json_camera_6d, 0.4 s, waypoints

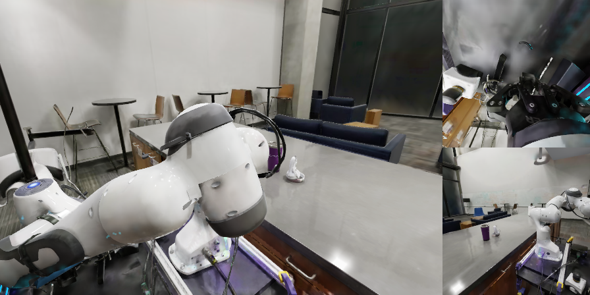R -458 385 636, -13 87 47, -66 28 -69, 36. Camera 618, -2 -94 -34
{"arm": {"position": [-0.458, 0.385, 0.636], "rotation": [0.739, 0.400, -0.542, -0.662, 0.281, -0.695], "gripper": 0.036}}

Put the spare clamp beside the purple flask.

{"arm": {"position": [-0.383, 0.276, 0.632], "rotation": [0.627, 0.384, -0.678, -0.774, 0.210, -0.597], "gripper": 0.000}}
